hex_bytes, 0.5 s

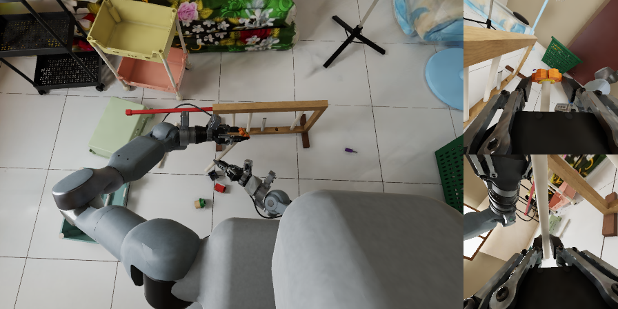R -61 1001 260, -82 7 57, 37 82 44, 15. L 51 900 340, 98 17 8, 17 -57 -80, 54. Camera 1201, 0 96 28, 100 0 0

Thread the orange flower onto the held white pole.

8048018028017FF801FFF8F47EC8427EE8BF7FCE11
